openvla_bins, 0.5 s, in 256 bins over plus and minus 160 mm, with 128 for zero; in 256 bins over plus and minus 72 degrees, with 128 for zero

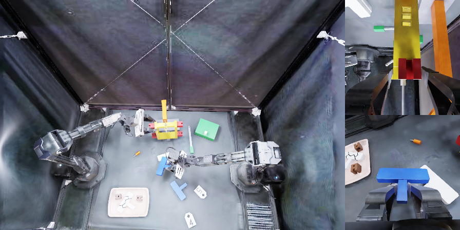R -26 289 1139, -74 23 63, 27 -75 60, 18. L -98 61 1134, 77 25 59, -6 -89 45, 42. Camera 1236, 0 -45 -89

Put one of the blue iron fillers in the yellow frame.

124 101 137 123 136 192 0 128 128 128 128 128 128 2
